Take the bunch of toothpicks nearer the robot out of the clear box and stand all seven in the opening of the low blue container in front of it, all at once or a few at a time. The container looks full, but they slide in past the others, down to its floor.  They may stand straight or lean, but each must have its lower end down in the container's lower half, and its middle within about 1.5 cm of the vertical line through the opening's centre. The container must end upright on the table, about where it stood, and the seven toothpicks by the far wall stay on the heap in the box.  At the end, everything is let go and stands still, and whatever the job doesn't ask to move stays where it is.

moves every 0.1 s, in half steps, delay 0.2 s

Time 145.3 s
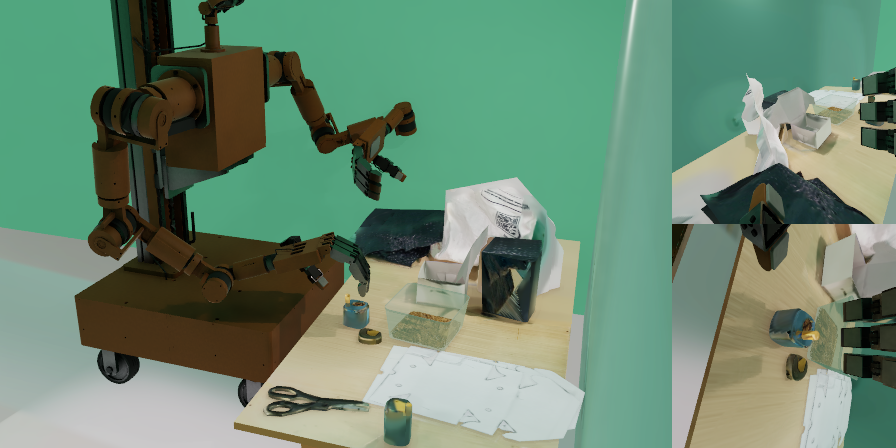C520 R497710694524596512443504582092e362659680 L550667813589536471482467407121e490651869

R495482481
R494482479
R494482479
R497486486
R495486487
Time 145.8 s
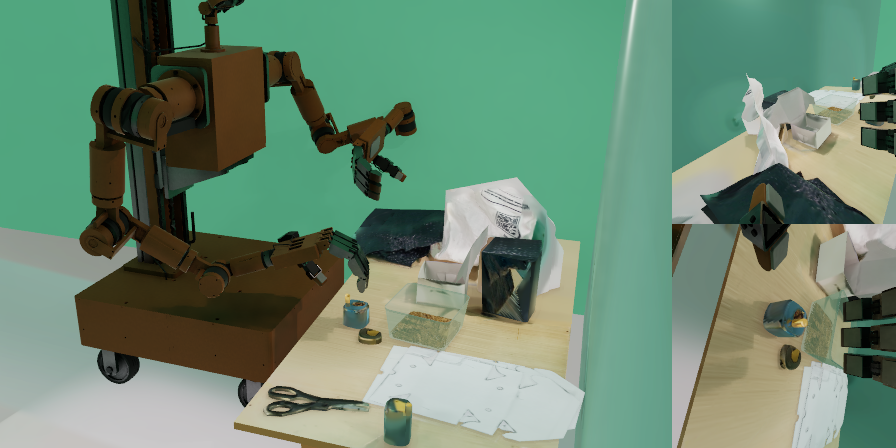C520 R496705689524596512443504582092e358659678 L550667813589536471482467407121e490651869

R496482484
R496480482
R496480482
R495480481
R495480481
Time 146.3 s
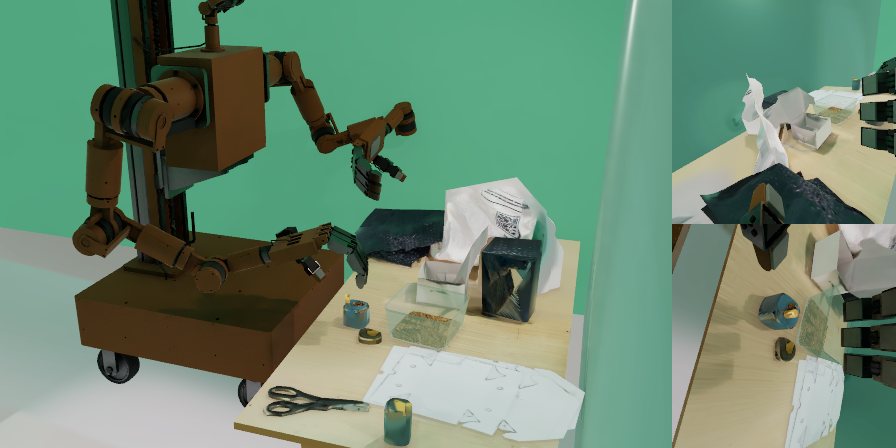C520 R495700685524596512443504582092e354658676 L550667813589536471482467407121e490651869

R498488488
R498488488
R496482484
R498482482
R498480482
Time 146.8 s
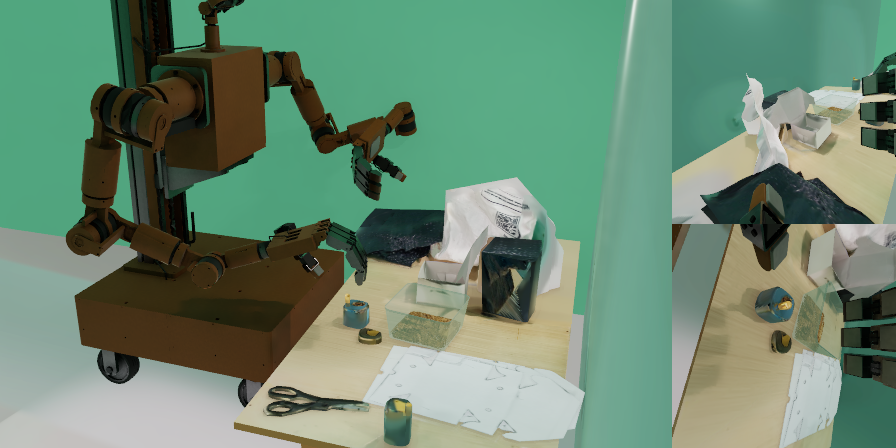C520 R494696681524596512443503582092e352658673 L550667813589536471482467407121e490651869

R495482481
R495480481
R497486486
R498494494
R500500500
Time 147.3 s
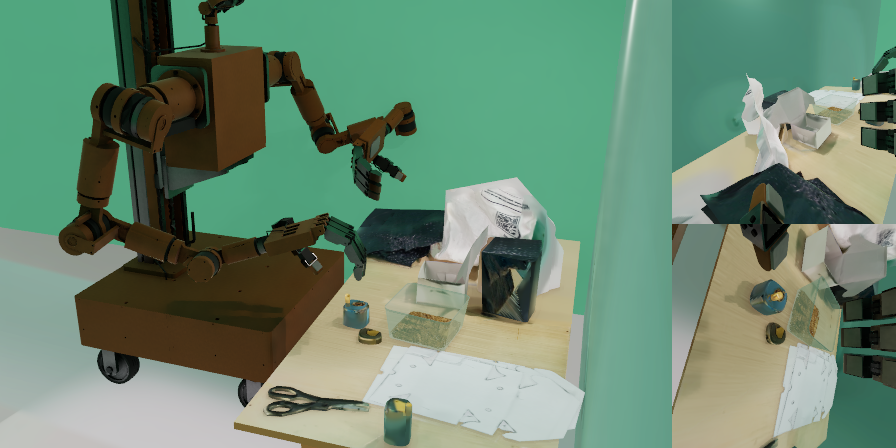C520 R494690676524596512443504582092e349658669 L550667813589536471482467407121e490651869

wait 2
R511498496497496510500
R523496492497490520500
R520496491496490518500
R520494491496490518505
R525494493496490525505
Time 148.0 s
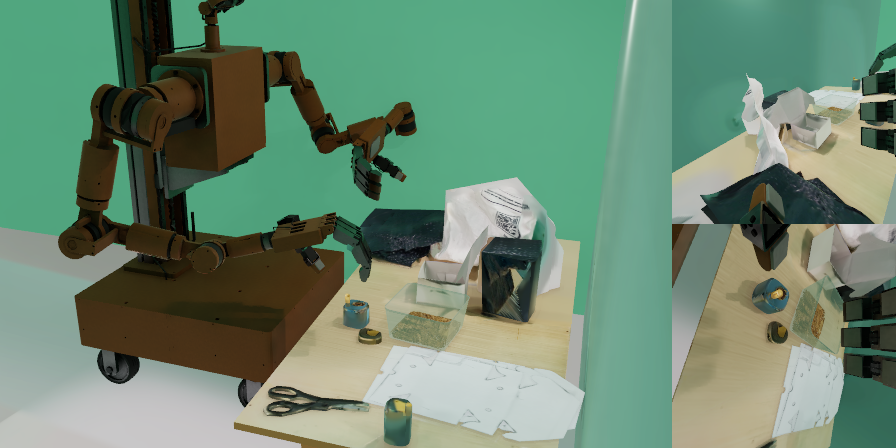C520 R496689674515598512440499580092e351660662 L550667813589536471482467407121e490651869

R517498494496492518500
R521496493496490518500
R525498493496488525500
R521494493495492517500
R523492492495492517505
